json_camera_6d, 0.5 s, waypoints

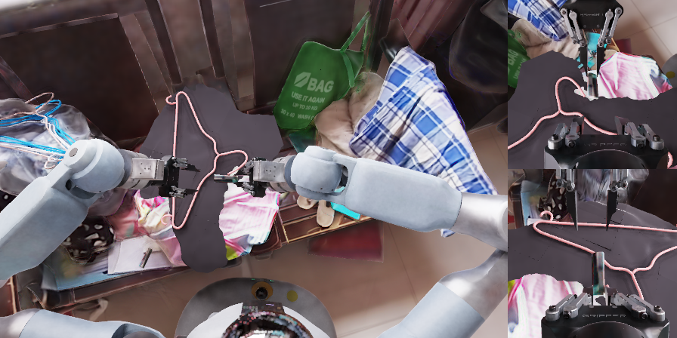R -45 26 989, -55 7 83, 5 -99 11, 17. L -141 29 960, 49 12 86, -6 99 -10, 46. Camera 1319, 0 -30 -95
{"right": {"position": [-0.045, 0.026, 0.989], "rotation": [-0.832, -0.099, -0.547, 0.046, -0.993, 0.110], "gripper": 0.017}, "left": {"position": [-0.141, 0.029, 0.960], "rotation": [0.867, 0.003, -0.498, -0.062, 0.993, -0.101], "gripper": 0.046}}

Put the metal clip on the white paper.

{"right": {"position": [-0.067, 0.030, 0.988], "rotation": [-0.830, -0.098, -0.549, 0.044, -0.993, 0.111], "gripper": 0.004}, "left": {"position": [-0.125, 0.029, 0.975], "rotation": [0.868, 0.003, -0.497, -0.062, 0.993, -0.104], "gripper": 0.046}}
